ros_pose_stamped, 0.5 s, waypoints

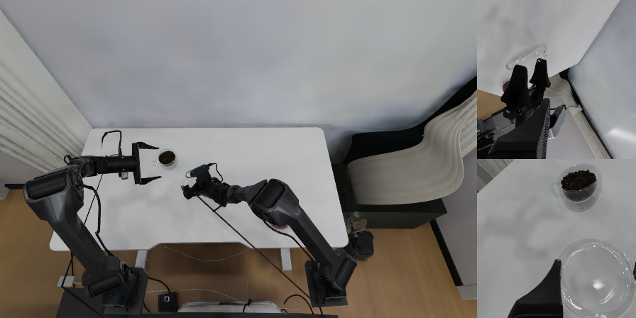R 366 138 120, 49 61 -63, 58 -76 -29, 74. L 401 256 236, 34 -79 -51, 88 8 47, 98. Camera -88 -26 1059, 52 -2 -86, -3 -100 1
right_pose: {position: {x: 0.3657, y: 0.1383, z: 0.1198}, orientation: {x: -0.871, y: -0.233, z: -0.348, w: 0.257}}
right_gripper: {position: 0.0742}
left_pose: {position: {x: 0.4006, y: 0.2556, z: 0.2360}, orientation: {x: 0.663, y: 0.560, z: -0.146, w: 0.475}}
left_gripper: {position: 0.0983}

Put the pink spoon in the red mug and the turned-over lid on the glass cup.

right_pose: {position: {x: 0.3897, y: 0.1265, z: 0.1835}, orientation: {x: -0.834, y: 0.038, z: -0.343, w: 0.430}}
right_gripper: {position: 0.0672}
left_pose: {position: {x: 0.4006, y: 0.2556, z: 0.2360}, orientation: {x: 0.662, y: 0.560, z: -0.146, w: 0.477}}
left_gripper: {position: 0.0998}
